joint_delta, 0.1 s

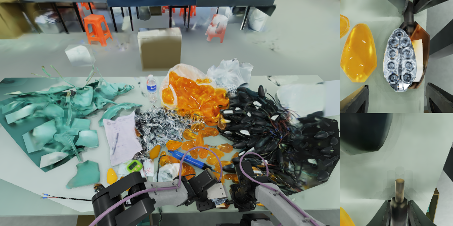R joints 1 61 19 -47 -1 84, 122 -226 20, 3 1 -100, -99 -12 -3, 15. L joints -63 93 41 -5 12 17, 130 -108 57, 6 -57 -82, -99 -11 1, 54. Camera -62 75 827, 67 -2 -74, -2 -100 0

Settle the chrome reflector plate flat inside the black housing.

R502504500512496500496 L498502503501499496499
